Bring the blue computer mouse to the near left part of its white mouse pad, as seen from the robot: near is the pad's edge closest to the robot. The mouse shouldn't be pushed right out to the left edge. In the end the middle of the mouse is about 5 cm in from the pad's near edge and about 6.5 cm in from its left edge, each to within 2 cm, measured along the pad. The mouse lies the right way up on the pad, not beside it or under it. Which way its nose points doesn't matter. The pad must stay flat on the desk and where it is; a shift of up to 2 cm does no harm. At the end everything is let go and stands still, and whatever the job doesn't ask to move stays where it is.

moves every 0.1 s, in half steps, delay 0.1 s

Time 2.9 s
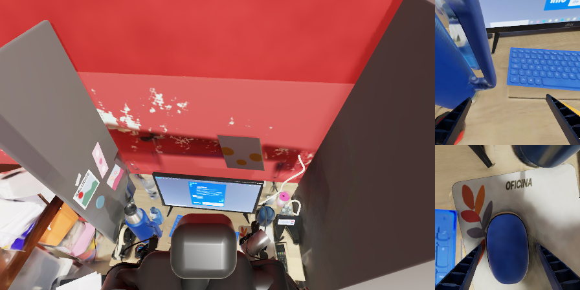C550 R549811336510595528598495480076e575739262 L432787333513559579599500484101e396718223

R500506502500500500460
R500502500500500500460
R498500500500500500460
R498500500500500500460
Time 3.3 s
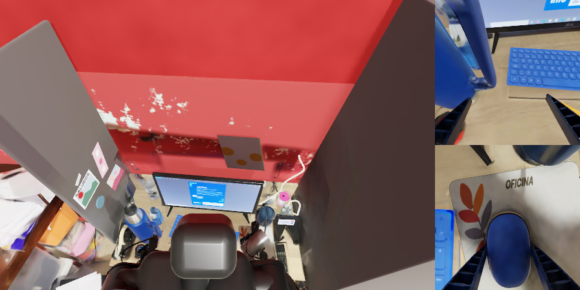C550 R549812336511596528598495480060e576740263 L432787333513559579599500484101e396718223

R498500500500500500460
R498500500500500500460
R498490498
R498480496
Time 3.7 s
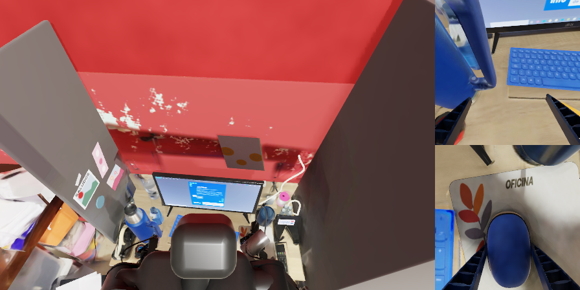C550 R549812335511595528598495480060e576739263 L432787333513559579599500484101e396718223

R498476490
R500480482e520486496
R500490486e516488498
R500498494
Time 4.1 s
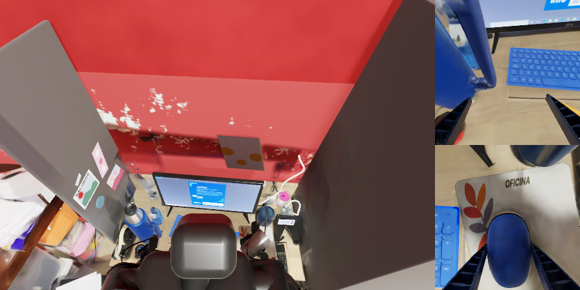C550 R549808334511595528598495479060e577738262 L432787333513559579599500484101e396718223

hold
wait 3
R496504476
R497506458
R499508454
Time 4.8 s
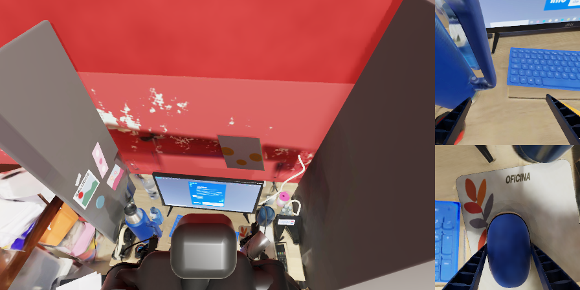C550 R548808332511595528598495480060e578738261 L432787333513559579599500484101e396718223

R498506464
R500504476
R500506480
R502506484
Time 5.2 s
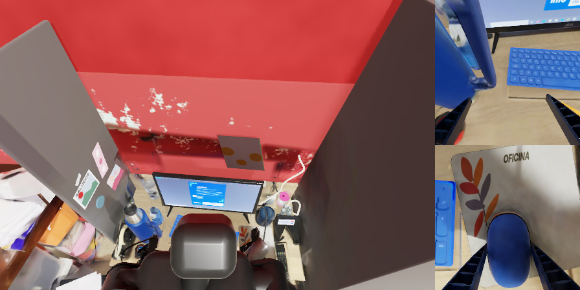C550 R547809325510596528598495480060e578736255 L432787333513559579599500484101e396718223

R500508484e486502476
R502506488e484502476
R500504492
R502506496
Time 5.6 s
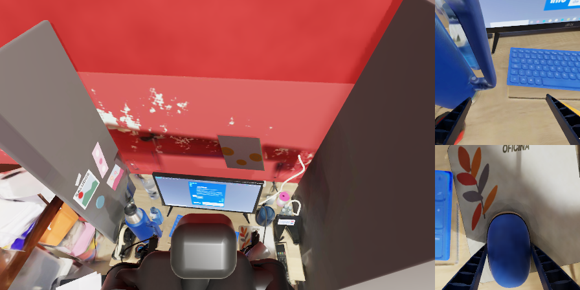C550 R547810322510596527598495480060e577736251 L432787333513559579599500484101e396718223

R502508498
R502510496
R500508498
R500504498
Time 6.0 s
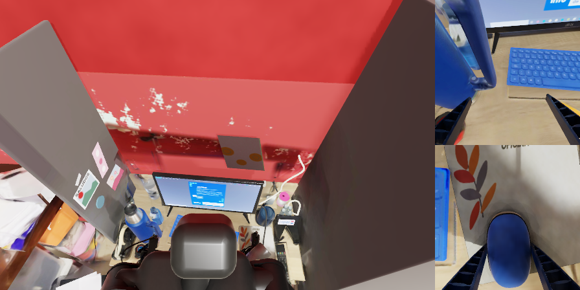C550 R547812321511596528598495480060e576736250 L432787333513559579599500484101e396718223

Re492502492
Re492502492
hold
hold
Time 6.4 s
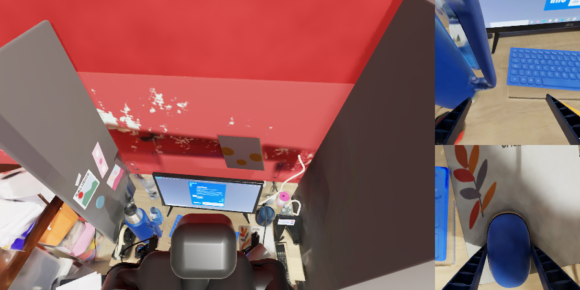C550 R547812321511596528598495480060e575736250 L432787333513559579599500484101e396718223

R500502500500500500517
R500502500500500500517
R500500500500500500514
hold
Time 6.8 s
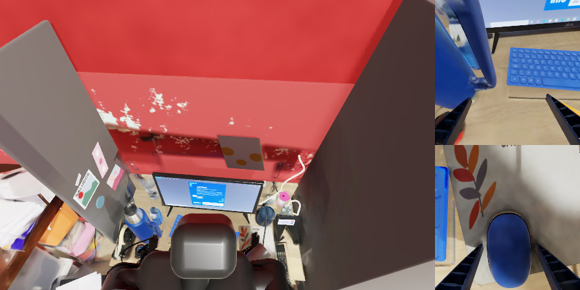C550 R547812321511596528598495480075e575736249 L432787333513559579599500484101e396718223

hold
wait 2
R500482500504496500500
R498464502508490502500
R496448506512484502500
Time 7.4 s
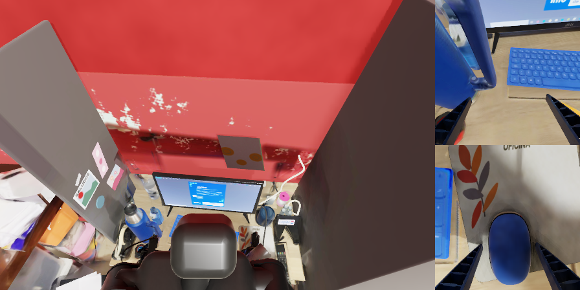C550 R547810321510595530598496482075e576735249 L432787333513559579599500484101e396718223

R490438508516480504500
R476440516518478504500
R468446522516478504500e508486488
R476470516510486502500e498498492
